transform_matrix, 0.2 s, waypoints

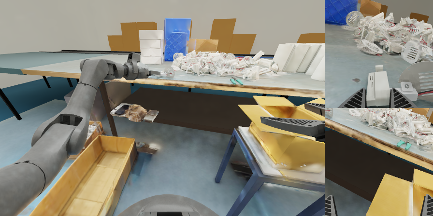R 326 -332 807, 93 1 -36, 12 -95 28, 119. L 826 64 798, 74 -63 -24, -59 -78 21, 32. Base. Camera 37 25 991, 87 0 -50, 0 -100 0
right matrix: 0.338 0.119 0.934 0.326 0.304 -0.953 0.012 -0.332 0.891 0.280 -0.358 0.807; gripper: 0.119
left matrix: 0.317 -0.591 0.742 0.826 0.013 -0.779 -0.627 0.064 0.948 0.208 -0.239 0.798; gripper: 0.032
base: 0.000 0.000 0.000

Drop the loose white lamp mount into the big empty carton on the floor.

right matrix: 0.338 0.119 0.934 0.326 0.304 -0.953 0.011 -0.332 0.891 0.280 -0.358 0.806
left matrix: 0.317 -0.591 0.742 0.826 0.013 -0.780 -0.626 0.066 0.948 0.208 -0.240 0.798; gripper: 0.000
base: -0.001 0.000 0.000
